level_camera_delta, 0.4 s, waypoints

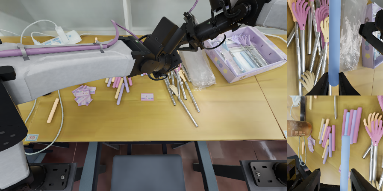R 122 356 392, -74 66 13, 67 72 17, 36. L 109 391 330, 50 70 52, 74 -65 17, 11. Camera 530, 1 89 45, 100 -1 0

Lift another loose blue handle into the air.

R480538507495499496501 L499503500499501501489
